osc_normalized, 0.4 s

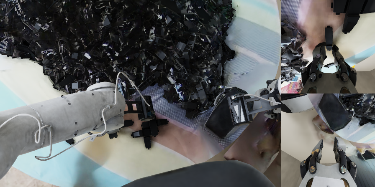R 277 -346 184, 0 0 -100, 99 -11 0, 35. L 361 46 18, 0 -1 -100, -100 7 0, 18. Camera 188 7 968, 25 -7 -97, -26 -97 0

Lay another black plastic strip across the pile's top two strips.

[0.000, 0.000, 0.000, 0.000, 0.000, 0.000, 0.41, -0.002, 0.007, 0.104, 0.001, -0.001, 0.001, 1.00]
